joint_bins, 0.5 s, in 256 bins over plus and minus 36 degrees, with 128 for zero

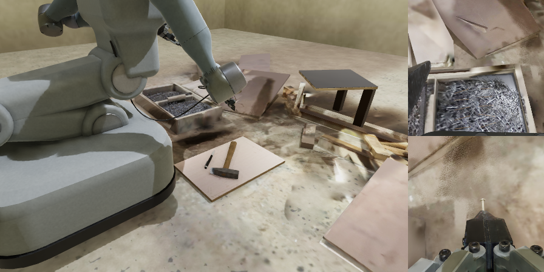R joints -37 70 -35 83 83 -7 50, 521 -1 136, 62 15 -77, -11 -96 -27, 1. L joints 102 -41 -49 -139 -62 41 -24, 410 286 420, 79 -9 -61, -14 -99 -3, 101. Camera -360 -881 685, 53 69 -50, 79 -61 0

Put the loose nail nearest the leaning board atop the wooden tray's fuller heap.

160 161 68 107 126 99 70 0 128 128 128 128 128 128 128 255
